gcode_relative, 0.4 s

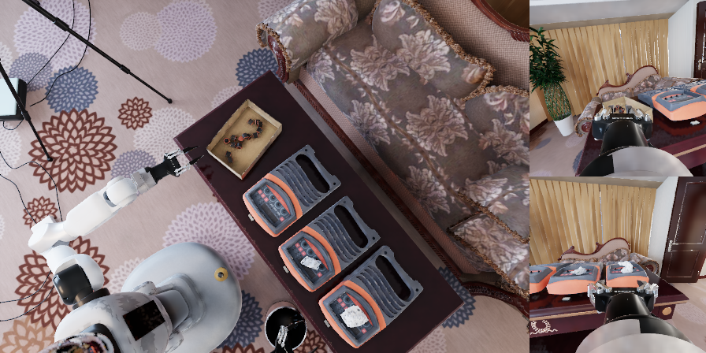R 480 -331 107, 97 -4 -23, -5 -100 -2, 97. L 496 397 149, 99 -5 -14, -7 -98 -18, 36. Camera 500 -24 1447, 11 16 -98, 84 -55 0

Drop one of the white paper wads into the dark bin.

T1 G91 G1 X27.6 Y-9.5 Z19.2 A0.7 B11.6 C-2.9 S96.1
T2 G91 G1 X54.3 Y13.5 Z14.9 A19.6 B20.5 C-14.9 S35.6
